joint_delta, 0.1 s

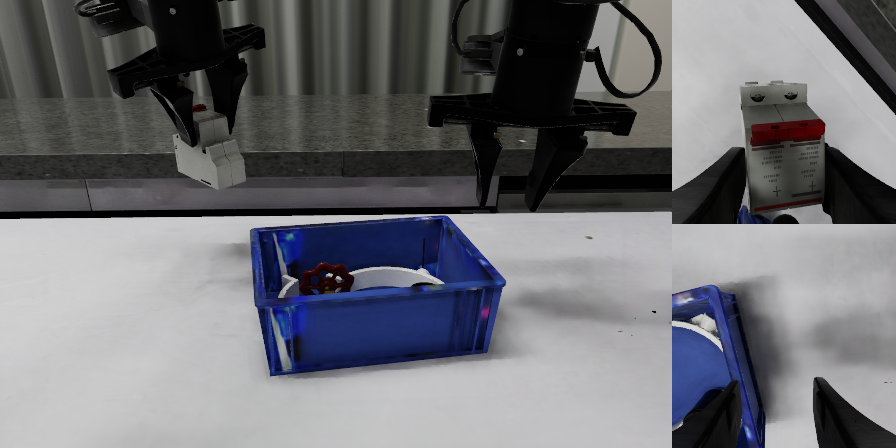R joints 22 110 -87 -3 64 28, 385 -172 114, 18 3 -98, -9 -99 -4, 35. L joints -24 127 -119 8 68 -71, 486 108 158, 36 3 -93, 66 -71 23, 38. Camera -11 -19 252, 92 -1 -38, -1 -100 -1

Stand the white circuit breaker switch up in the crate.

R402512487500437503499 L448483523466496720462
